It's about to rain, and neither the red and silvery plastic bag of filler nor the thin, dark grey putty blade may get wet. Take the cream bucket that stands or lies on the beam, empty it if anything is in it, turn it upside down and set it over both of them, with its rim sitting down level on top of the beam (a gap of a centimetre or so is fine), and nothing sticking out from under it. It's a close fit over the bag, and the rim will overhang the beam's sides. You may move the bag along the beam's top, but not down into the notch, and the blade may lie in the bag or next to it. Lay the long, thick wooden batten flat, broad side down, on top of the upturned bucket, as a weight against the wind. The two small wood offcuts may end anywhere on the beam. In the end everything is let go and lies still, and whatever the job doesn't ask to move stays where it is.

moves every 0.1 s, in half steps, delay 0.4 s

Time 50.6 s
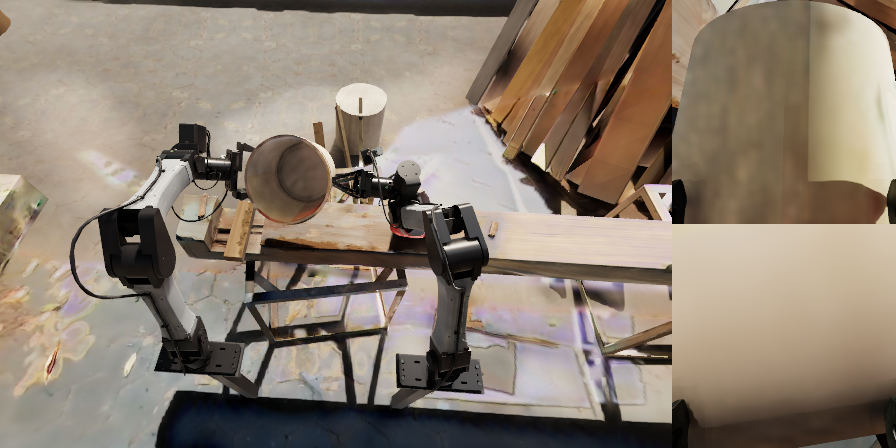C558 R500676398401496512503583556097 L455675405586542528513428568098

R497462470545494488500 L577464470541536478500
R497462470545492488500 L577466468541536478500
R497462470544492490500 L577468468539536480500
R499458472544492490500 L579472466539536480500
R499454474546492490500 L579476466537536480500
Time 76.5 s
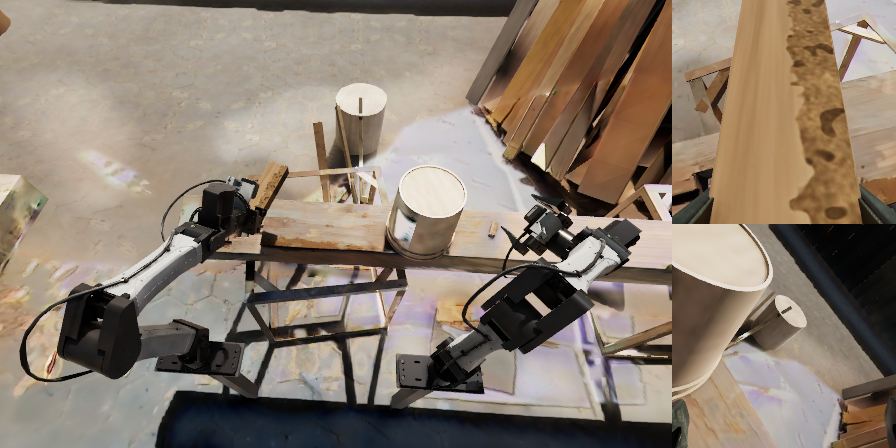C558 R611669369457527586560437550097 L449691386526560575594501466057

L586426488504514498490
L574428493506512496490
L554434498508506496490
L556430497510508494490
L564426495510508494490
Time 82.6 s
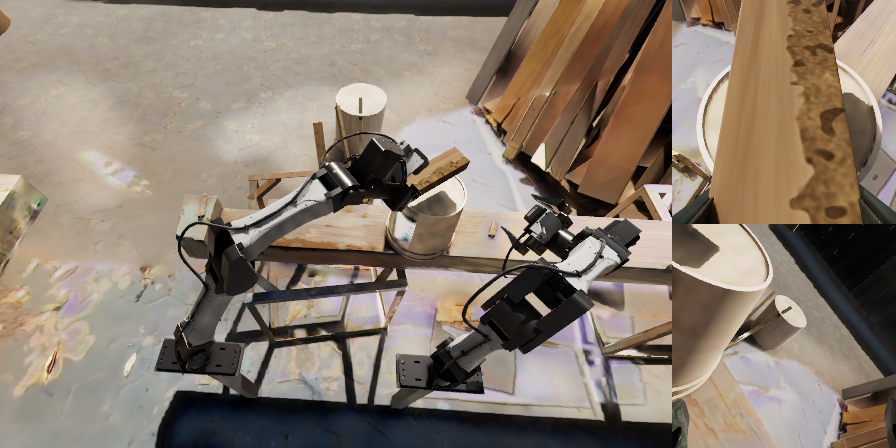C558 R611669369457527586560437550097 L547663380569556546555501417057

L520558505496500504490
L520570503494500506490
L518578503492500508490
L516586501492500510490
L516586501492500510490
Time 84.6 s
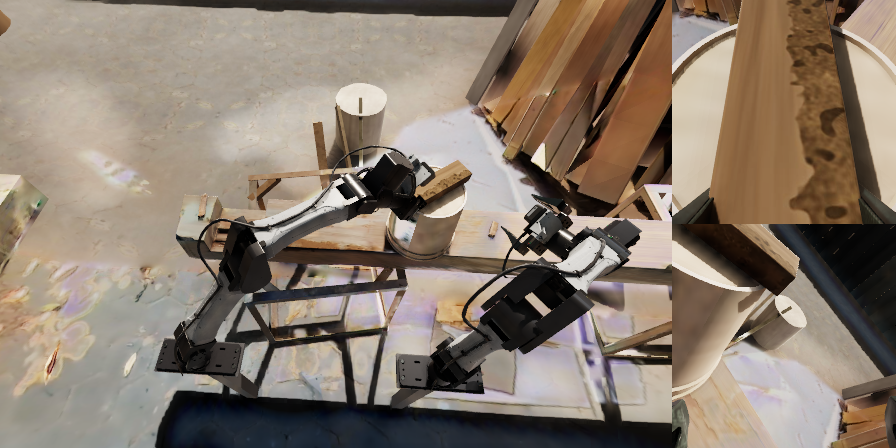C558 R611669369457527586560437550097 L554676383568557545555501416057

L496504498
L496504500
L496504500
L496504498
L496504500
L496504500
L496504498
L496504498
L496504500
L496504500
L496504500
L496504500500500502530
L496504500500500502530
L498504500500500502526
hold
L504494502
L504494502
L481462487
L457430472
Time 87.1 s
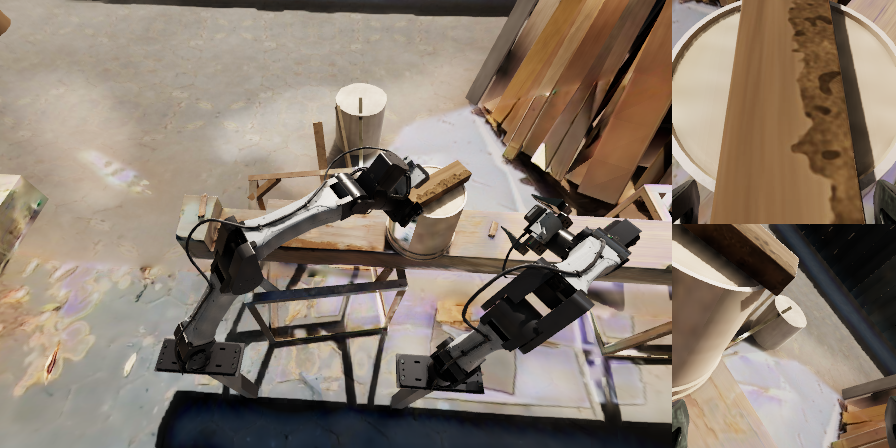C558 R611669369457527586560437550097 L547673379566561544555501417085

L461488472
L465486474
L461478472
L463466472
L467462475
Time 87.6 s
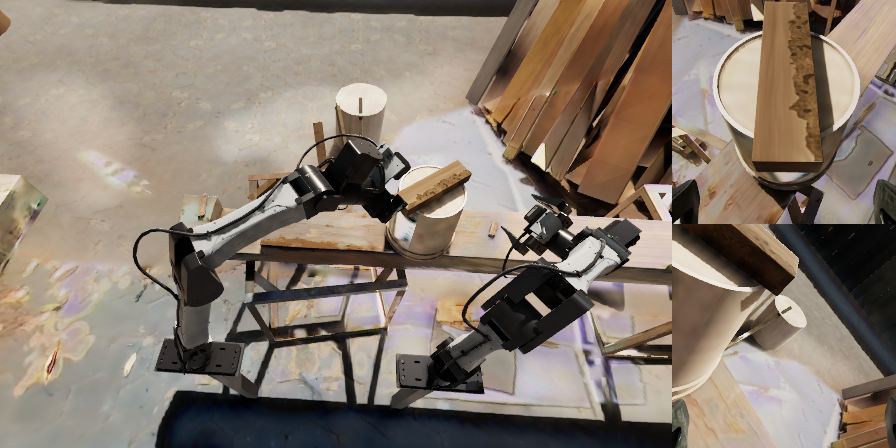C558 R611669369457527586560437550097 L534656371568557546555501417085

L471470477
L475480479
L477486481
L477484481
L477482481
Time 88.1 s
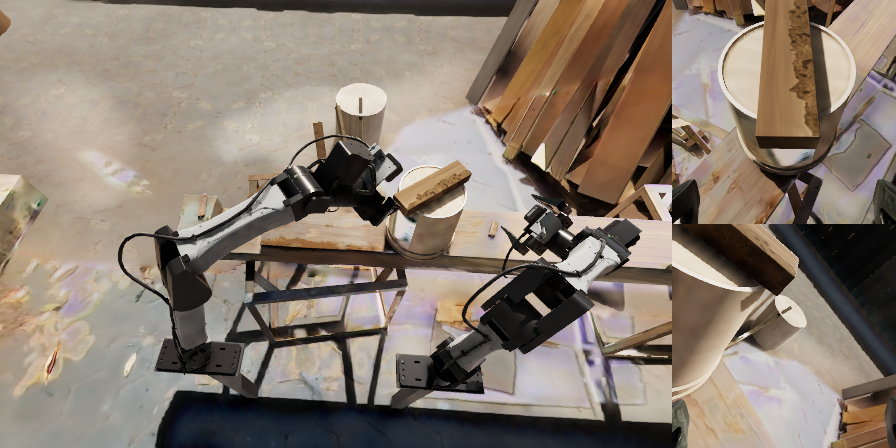C558 R611669369457527586560437550097 L529654368567558546555501417085

L481480483
L485482487
L487486489
L489488488
L489486488
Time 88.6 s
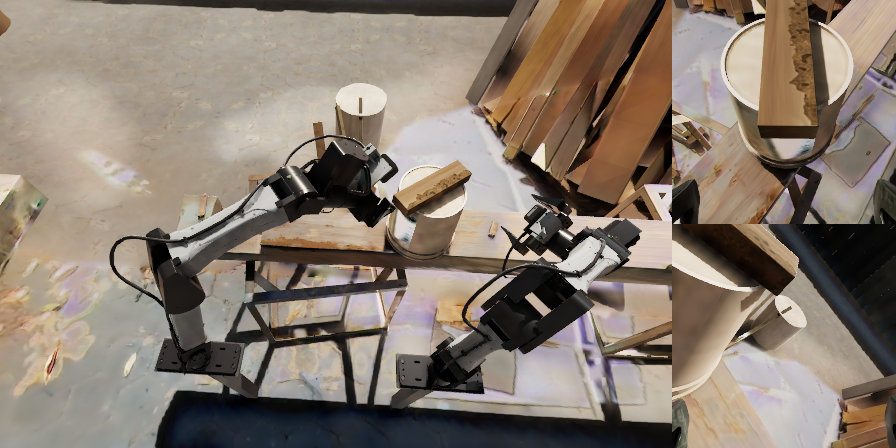C558 R611669369457527586560437550097 L526653366567559545555501417085

L489486488
L492486490
L496490492
L500498496
L502506498
L502508500
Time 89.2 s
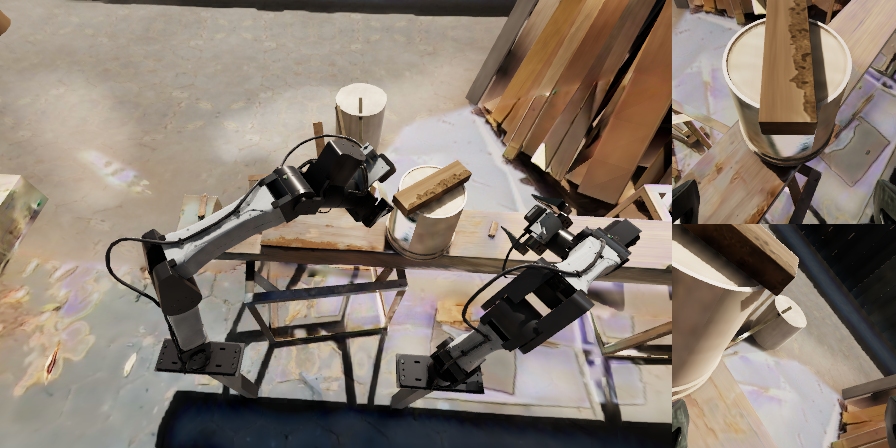C558 R611669369457527586560437550097 L525651366567558546555501417085

L500506500
L500502502
hold
hold
hold
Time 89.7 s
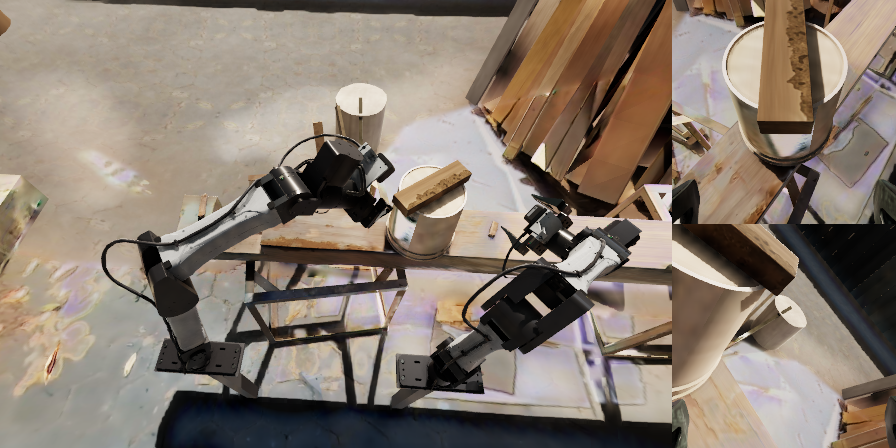C558 R611669369457527586560437550097 L525650365568558546555501417085

hold
hold
hold
hold
hold
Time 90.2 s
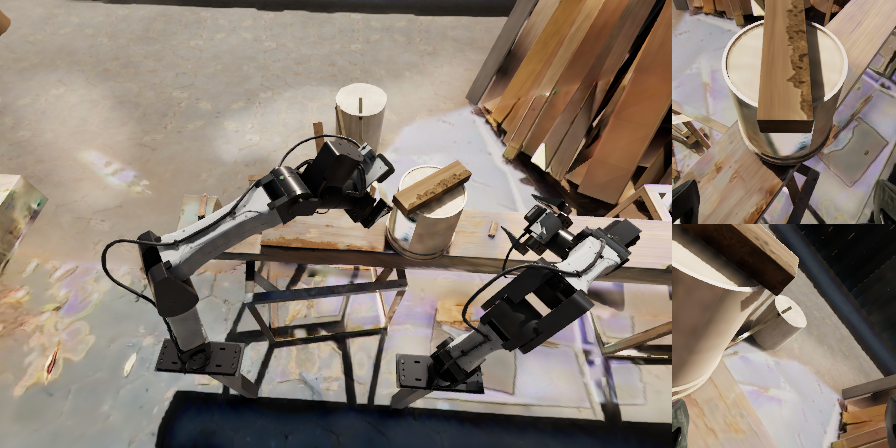C558 R611669369457527586560437550097 L525651365567558545555501417085

hold
hold
hold
hold
hold
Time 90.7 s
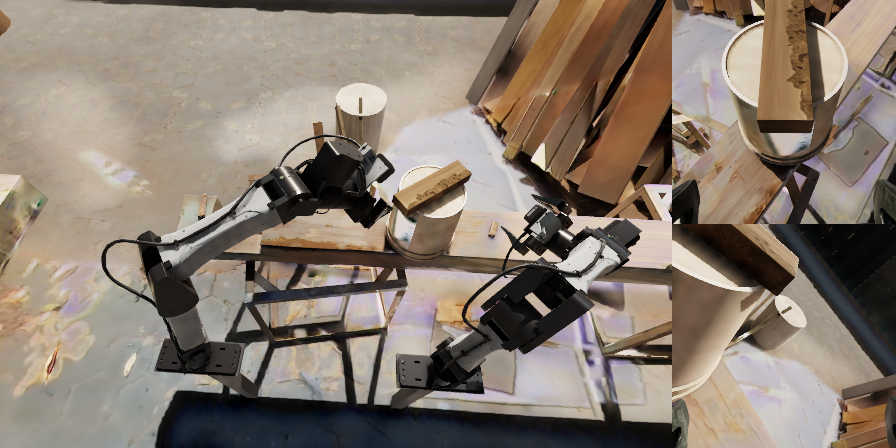C558 R611669369457527586560437550097 L525651365567558545555501417085

done
